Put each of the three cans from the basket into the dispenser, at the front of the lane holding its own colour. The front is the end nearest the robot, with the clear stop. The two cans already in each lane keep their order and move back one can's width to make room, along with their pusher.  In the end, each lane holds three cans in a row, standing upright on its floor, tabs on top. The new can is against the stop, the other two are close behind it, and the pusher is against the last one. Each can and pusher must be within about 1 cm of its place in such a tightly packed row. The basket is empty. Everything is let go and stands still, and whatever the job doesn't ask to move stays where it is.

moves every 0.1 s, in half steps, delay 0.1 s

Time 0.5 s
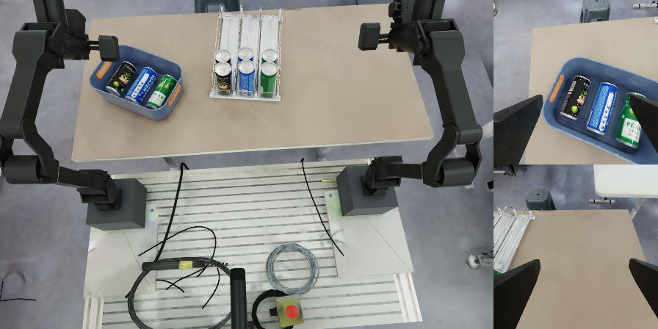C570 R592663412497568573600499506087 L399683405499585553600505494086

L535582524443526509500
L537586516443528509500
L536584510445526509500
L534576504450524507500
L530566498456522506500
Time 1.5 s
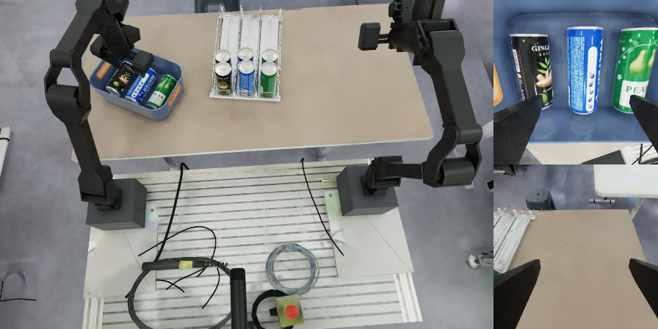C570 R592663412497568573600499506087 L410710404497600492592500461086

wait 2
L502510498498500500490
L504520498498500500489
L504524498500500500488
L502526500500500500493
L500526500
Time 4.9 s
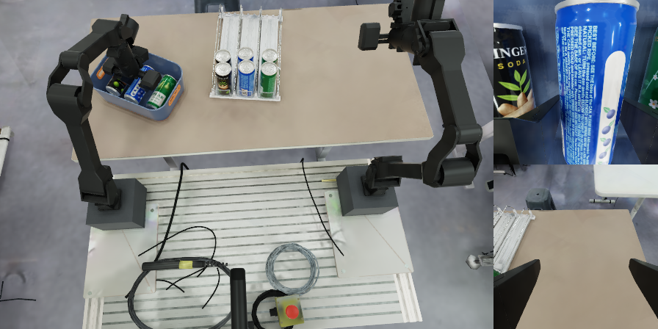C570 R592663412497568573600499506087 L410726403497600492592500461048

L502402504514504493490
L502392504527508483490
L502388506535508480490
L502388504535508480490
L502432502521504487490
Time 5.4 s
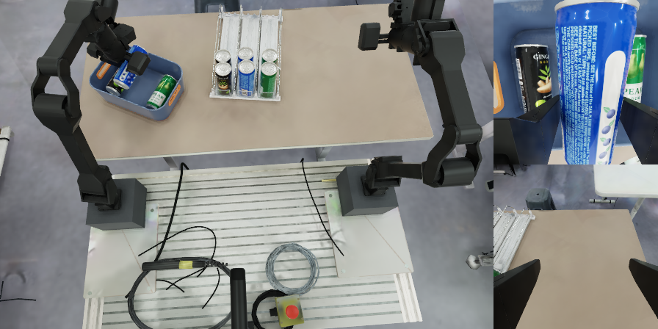C570 R592663412497568573600499506087 L411701405510599513590497456048

L502476502506502496490
hold
hold
hold
hold
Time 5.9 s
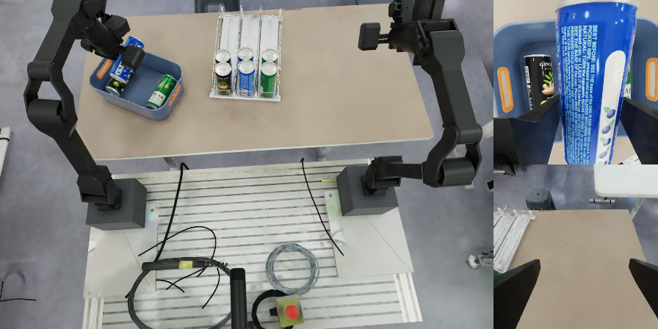C570 R592663412497568573600499506087 L411700405511598514590497456048

L504498502502500498490
L518500503506504496490
L536502504510508495490
L554506505514512493490
L570506504518514491490
L582504500521516487490
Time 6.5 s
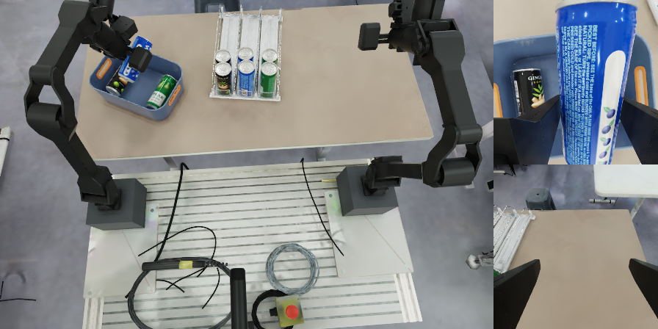C570 R592663412497568573600499506087 L423701407518595524585497448048

L594502493523520485490
L603502485525524481490
L610502474527526479490
L612498464527526477490
L611494452525528475490
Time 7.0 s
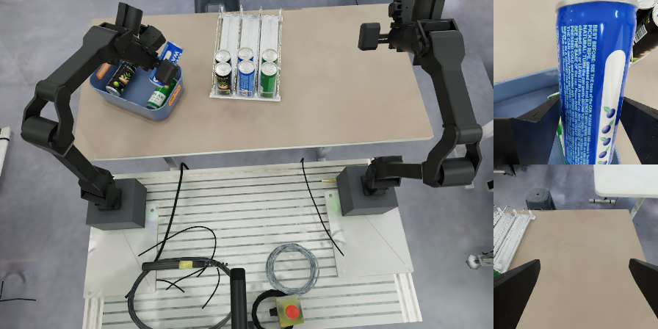C570 R592663412497568573600499506087 L450702401540583538572497430048

L605494439523530473490
L598492431523530473490
L588492424521530475490
L578490422519528475490
L566490421517528475490
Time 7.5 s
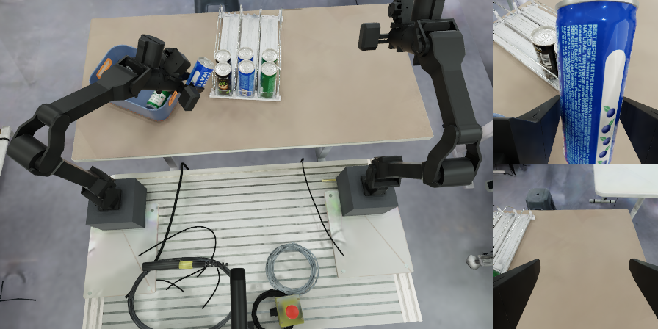C570 R592663412497568573600499506087 L471700385565566538553497415048

L552490425513524477490
L542492432511522481490
L531492442509518484490
L520496457507512488490
L511496473504508492490
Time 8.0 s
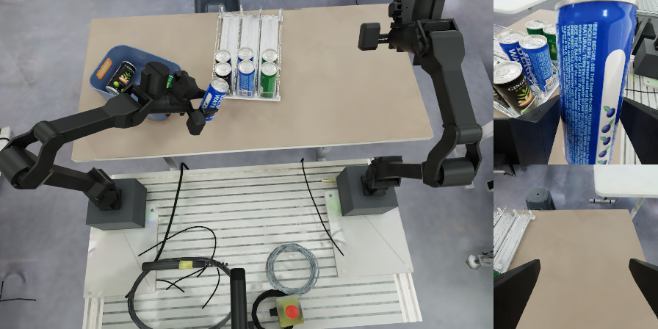C570 R592663412497568573600499506087 L481698369580551531537498407048

L503498490
hold
hold
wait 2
R490500503500498502500
R459496510498490504500
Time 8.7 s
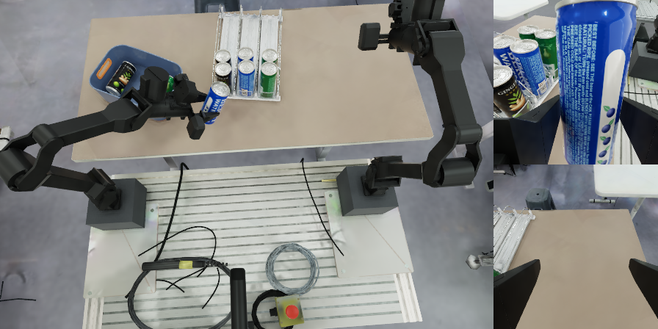C570 R592663412496568573600499506087 L482697367581550530536498407048

R419492518498478508500
R377490518495468512500
R341490512493460514500
R312488498491454516500
R291494477487448515500
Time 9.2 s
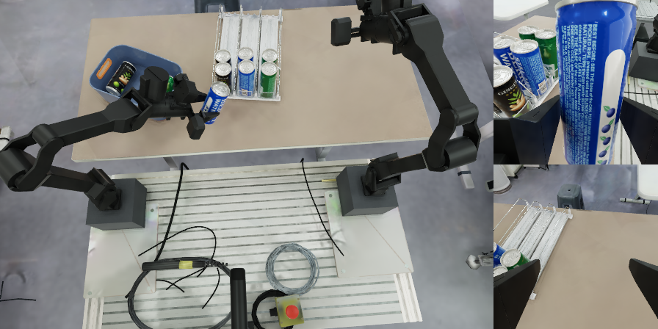C570 R553661414466571562592511537087 L482697368581550530536498407048

R278498448485446515500
R276502422483446515500
R287508399481448513500
R308510384484452509500
R336512377484458505500
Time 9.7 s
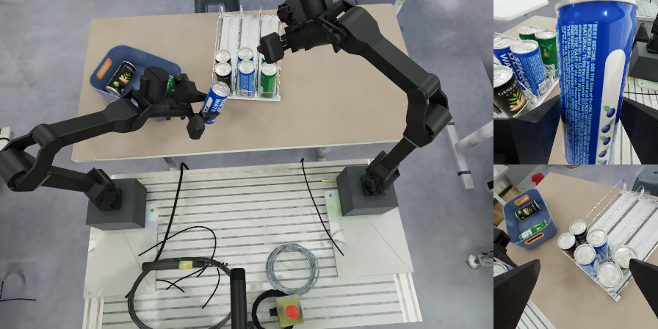C570 R501664391438573530566527570087 L482697368581550530536498407048

R368510385486464505500
R407508407490474503500
R445506443494484502500
R479500477498494502500
R496500496
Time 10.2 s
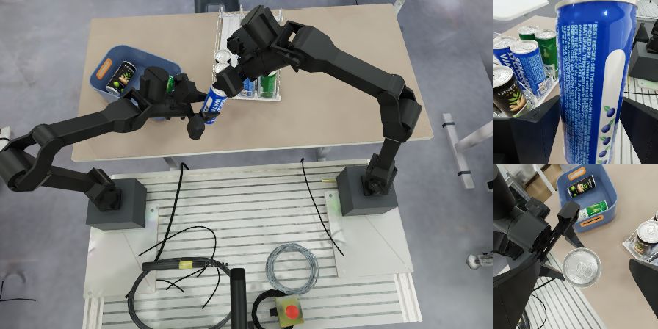C570 R484666374433573515554533578087 L482697368581550530536498407048

hold
hold
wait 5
R500498500500500500493 L506490500
R500500500500500500493 L512480503
L516472503
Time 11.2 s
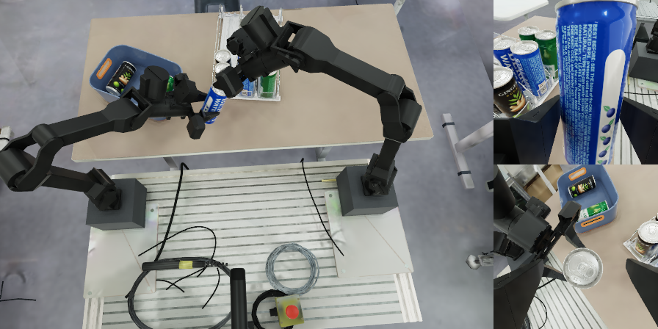C570 R484665374433573515554533578078 L483695368582549530536498407048

L508484502
R500500500500500500492 L508482502
R500500500500500500494 L510480505
L514472505
L514474505
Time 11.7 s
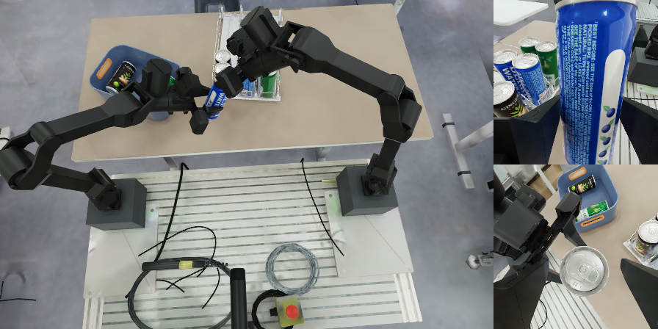C570 R484666374433573515554533578073 L486689369582550530536498407048

L510482503
L508484504
L510478505
L512478505
L508486502
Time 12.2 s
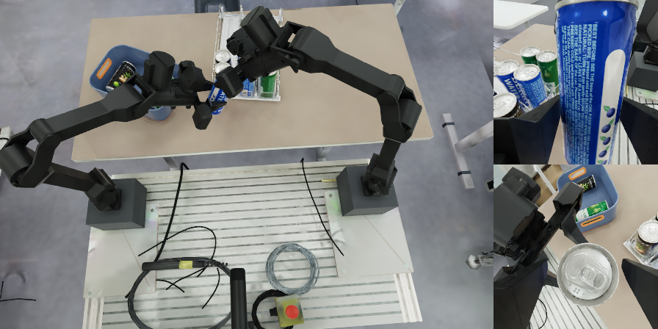C570 R484666374433573515554533578072 L488685369582550530535498407048

L504492502
R500500500500500500460 L502496502
R500500500500500500460
R500498500500500500460
R500500500500498500460
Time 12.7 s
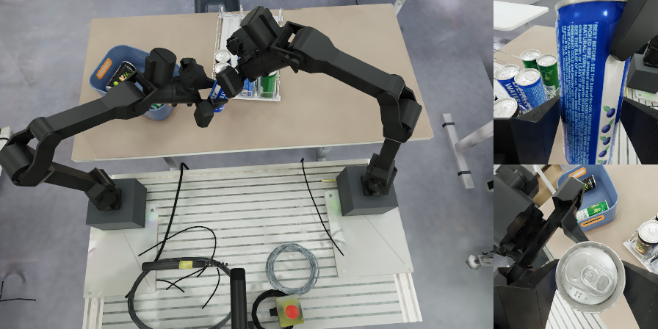C570 R484666374433573515554534577048 L489684370581550530536498407048

R500500500500500500460
R500500500500500500460
L500500500500500500525
L500498500500500500525
L500500500500500500524
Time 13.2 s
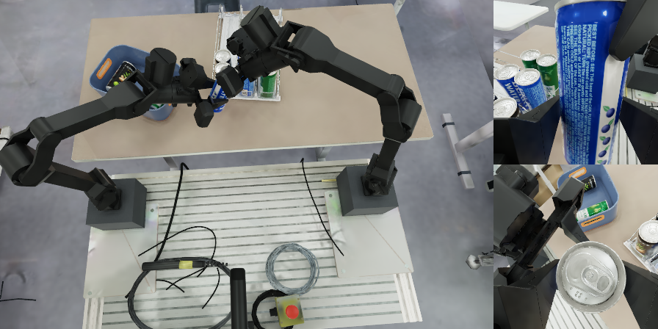C570 R484666374433573515554534577048 L489683370582549530536498407068

hold
hold
hold
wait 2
L490492495
L482486493
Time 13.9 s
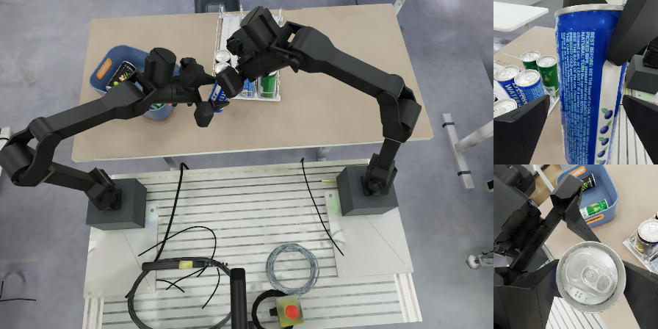C570 R484666374434573515554534577048 L488683369582549530536498407072

L478484493
L480486493
L488490495
L490488495
L488488493500498500500
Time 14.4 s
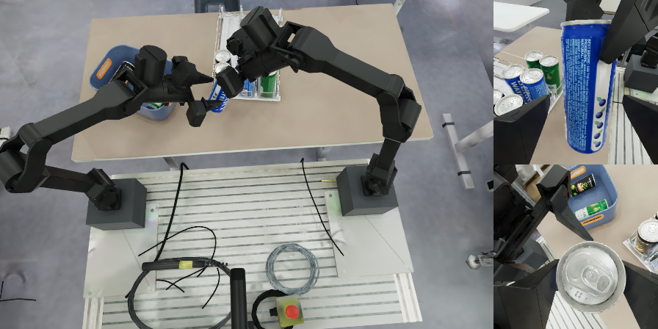C570 R484666374434573515554534577048 L484680368581550530536498407072

L486488495
L488490495
L488490495
L488490497
L490492497
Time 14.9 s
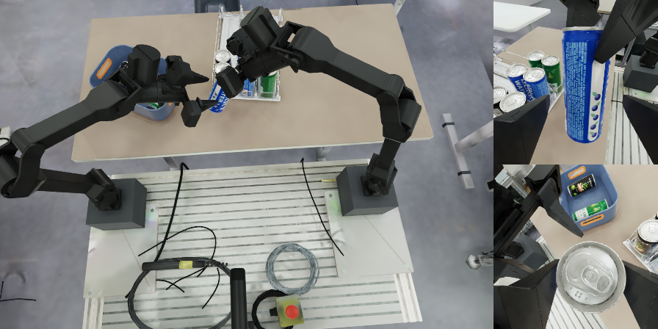C570 R484666374433573515554534577048 L481678367581550531537498407072

L492492496
L492492498
L494492498500498500500
L494490498
L494492498
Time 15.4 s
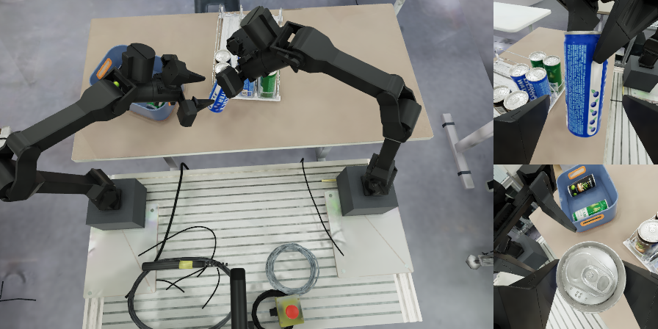C570 R484666374433573515554534577048 L479676366581550531537498407072

L492494498
L492494498
L492494498
L494494498
L492492498
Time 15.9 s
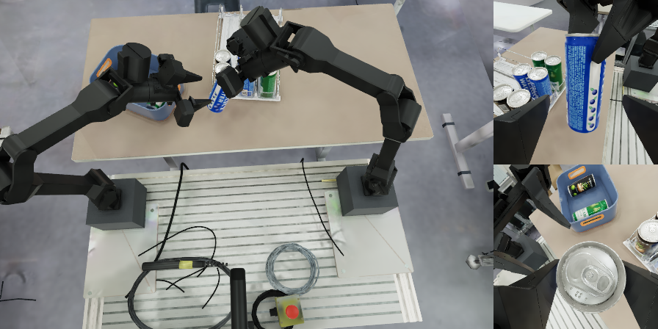C570 R484666374433573515554534577048 L477675366581550532538498407072

L492492498
L496496500
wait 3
L497502510500494502500
L486516535495486512500
L466534572489474521500
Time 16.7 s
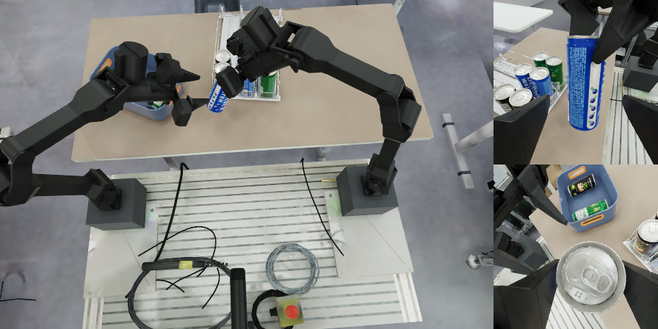C570 R484666374433573515554534577048 L476675368578552534541498409072

L443552603484462531500
L418568620480454541500
L389578626475448549500
L359584623469446552500
L340586606465446554500
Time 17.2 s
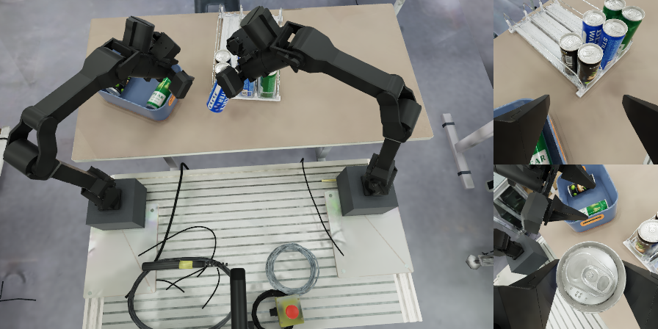C570 R484666374433573515554534577048 L447695399531585543576505435072

L325586585461448554500
L321580559459454552500
L326568535460460546500
L343554516462466538500
L370542503466474532500
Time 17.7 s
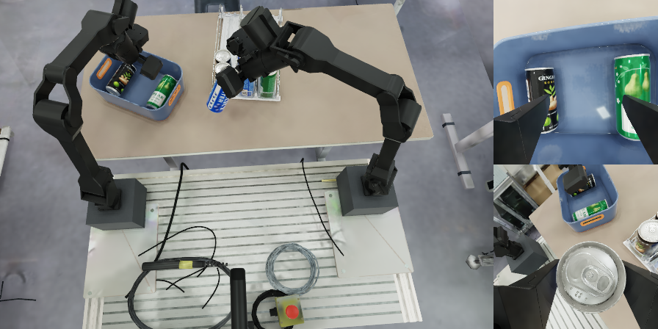C570 R484666374433573515554534577048 L408712410485597517589521459072

L402530497473482523500
L442518497483490513500
L476506499494496506500
hold
hold
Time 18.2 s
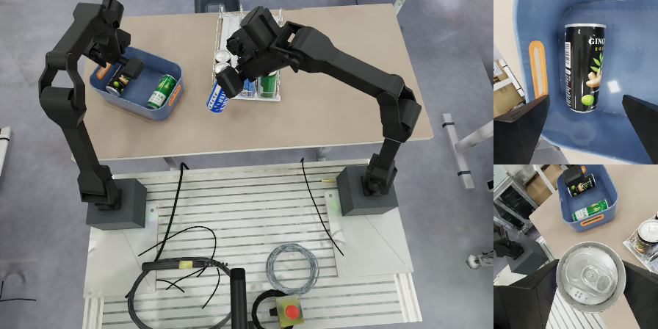C570 R484666374433573515554534577048 L394716409473596502590526463072

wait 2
R502506506502498496490
R509524518509494488490
R518546535515490477490
R526568547520484469490
R531576552522478465490
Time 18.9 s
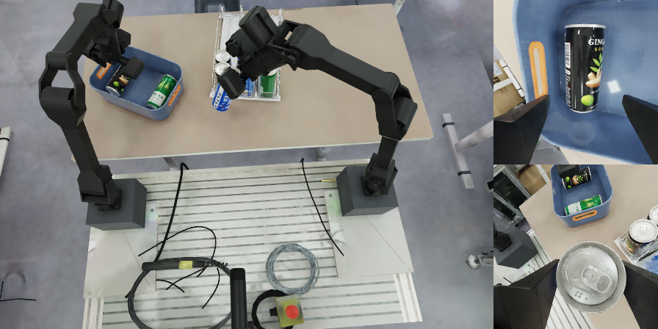C570 R487674380442580516551520584048 L394716409473596502589526463072

R537576550520476463490
R538568544516478465490
R532552536511480473490
R521534521507486482490
R508514508502494492490
